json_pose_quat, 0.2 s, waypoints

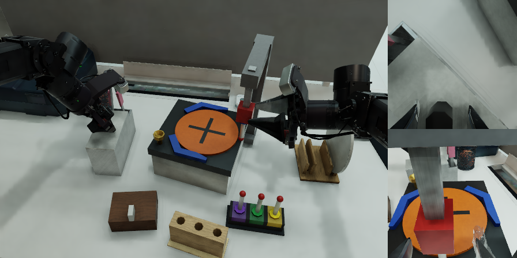R 469 -105 184, 14 95 -27, 99 -15 -1, 49. L 443 237 117, 33 -27 -91, -63 -78 0, 42. Camera -26 -71 606, 70 15 -70, 20 -98 0
{"right": {"position": [0.469, -0.105, 0.184], "rotation": [0.398, -0.605, -0.517, -0.456], "gripper": 0.049}, "left": {"position": [0.443, 0.237, 0.117], "rotation": [0.072, 0.921, -0.324, 0.205], "gripper": 0.042}}

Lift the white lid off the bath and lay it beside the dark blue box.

{"right": {"position": [0.443, -0.126, 0.186], "rotation": [0.394, -0.624, -0.513, -0.439], "gripper": 0.050}, "left": {"position": [0.444, 0.239, 0.117], "rotation": [0.069, 0.923, -0.318, 0.205], "gripper": 0.043}}
